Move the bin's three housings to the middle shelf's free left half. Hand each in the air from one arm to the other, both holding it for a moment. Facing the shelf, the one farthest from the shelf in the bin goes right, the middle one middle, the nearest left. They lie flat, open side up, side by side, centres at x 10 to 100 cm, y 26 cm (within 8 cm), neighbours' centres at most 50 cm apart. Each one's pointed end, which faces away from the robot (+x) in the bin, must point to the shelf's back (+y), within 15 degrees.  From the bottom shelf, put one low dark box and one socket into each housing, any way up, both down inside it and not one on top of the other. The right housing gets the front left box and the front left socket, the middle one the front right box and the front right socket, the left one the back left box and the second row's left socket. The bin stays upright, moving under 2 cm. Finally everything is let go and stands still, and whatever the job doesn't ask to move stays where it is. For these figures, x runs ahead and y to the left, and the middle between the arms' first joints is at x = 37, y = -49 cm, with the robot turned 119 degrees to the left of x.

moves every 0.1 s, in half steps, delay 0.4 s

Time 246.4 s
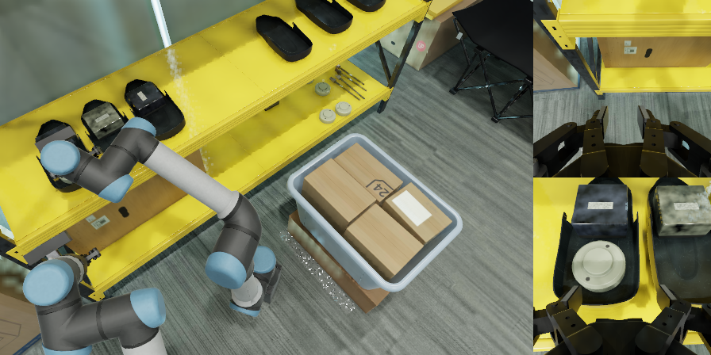C559 R365720395467583545577497563085 L375725321468587538577500563035

R642554530485506492500
R637564534486512497500
R634568536485516498500
R630574540486522502500
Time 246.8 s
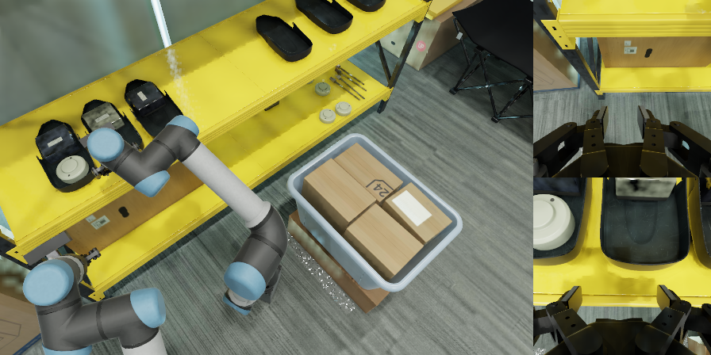C559 R391727400473589537575496565085 L375725321468587538577500563035

R626576542487526504500
R620582547488534505500
R615586551488538508500
R611590555490542510500
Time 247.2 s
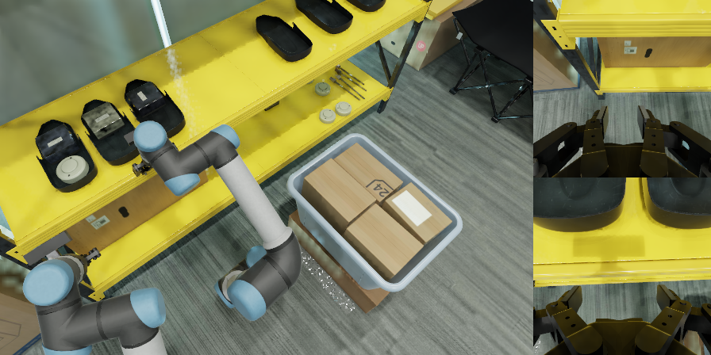C559 R415739407477593530581501558085 L375725321468587538577500563035

R608592558490544512500
R601594562491546514500
R598594567491548517500
R592596573492546518500
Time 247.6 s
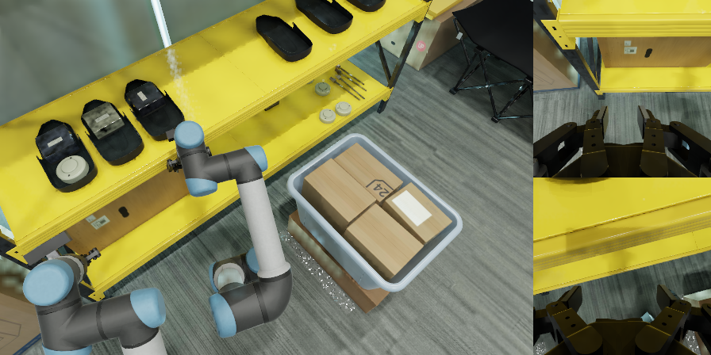C559 R436755416480594528592509537085 L375725321468587538577500563035

R591594574491544519500
R586596578492540521500
R583594581492538521500
R581596588491534519500
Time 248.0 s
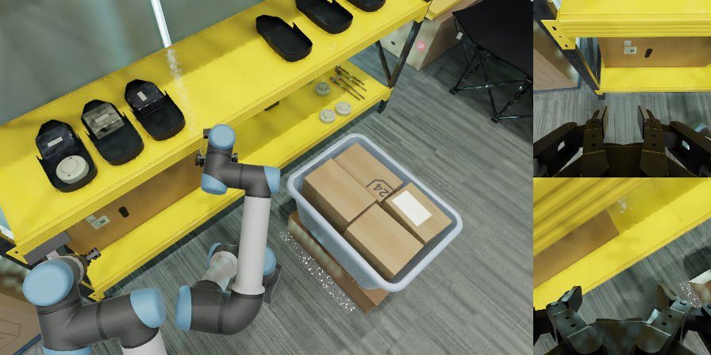C559 R452770427479594528598518512085 L375725321468587538577500563035

R579596591489532518500
R577596592491528517500
R574594595490526515500
R573592596490524512500
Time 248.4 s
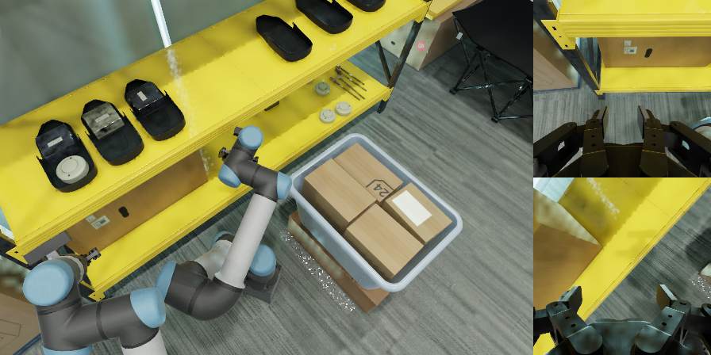C559 R470789443474592529593532483085 L375725321468587538577500563035

R571592600488522508500
R571594600490522504500
R570592602489520500500
R568590603489520494500
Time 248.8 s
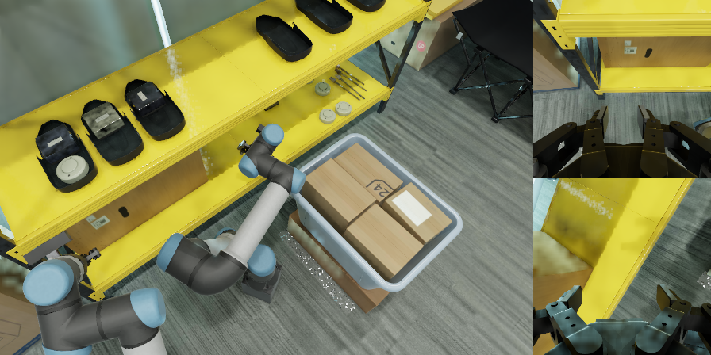C559 R484805461470591528585539465085 L375725321468587538577500563035

R567586604488520490500
R569584607487520482500
R569580610487520477500
R571576612484520468500
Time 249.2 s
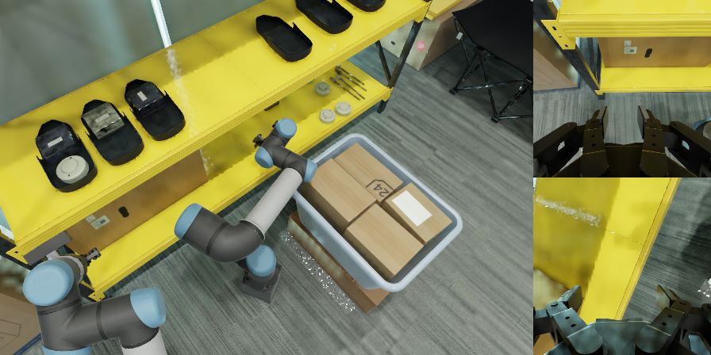C559 R497822479473593525579537452085 L375725321468587538577500563035

R572574613483522461500
R573568615479524454500
R575562616479524448500
R573554615481526444500
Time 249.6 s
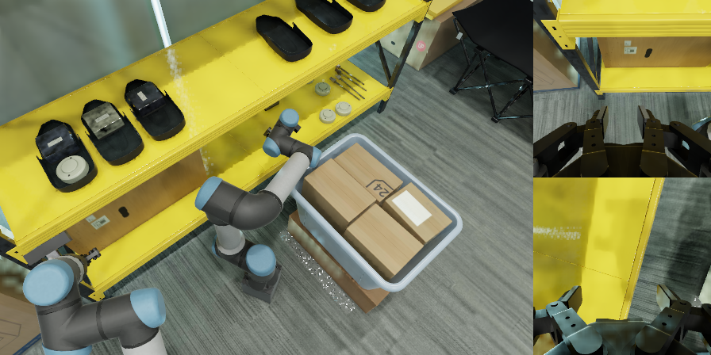C559 R510837499488597520576521439085 L375725321468587538577500563035

R572550613482526443500
R572544613488530443500
R572540613491530443500
R576536615499532443500
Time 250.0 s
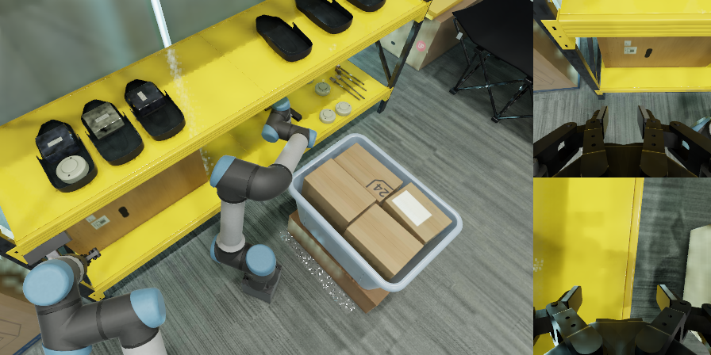C559 R524848520521598506567490427085 L375725321468587538577500563035

R576534618504532442500
R579532621515532448500
R580532622522532453500
R582532621534532466500
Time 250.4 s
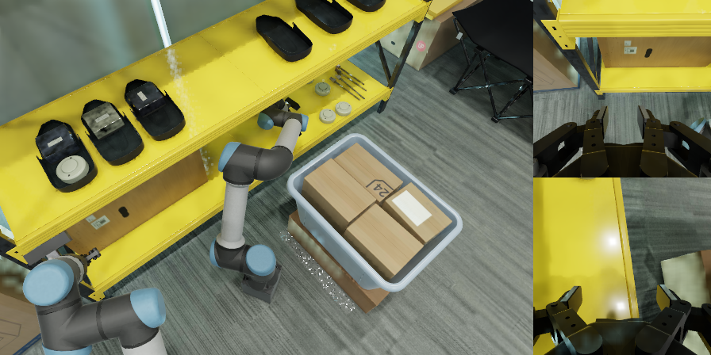C559 R537856540554584493544465417085 L375725321468587538577500563035

R583530619541532476500
R572526602546526490500
R565522587544520500500
R546516561537514504500
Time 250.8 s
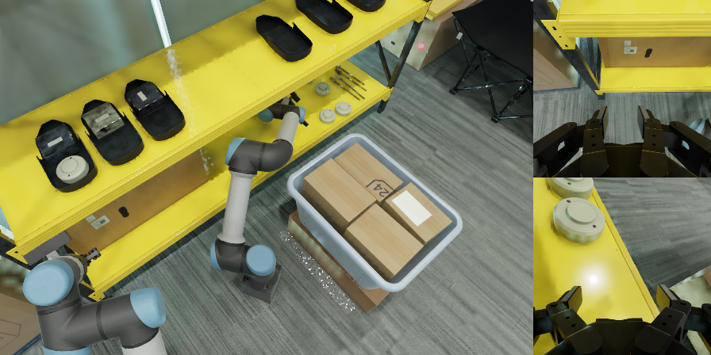C559 R552862562575565488514467407085 L375725321468587538577500563035

R535512547528510507500
R516508520514504503500
R507504510506502500500
hold
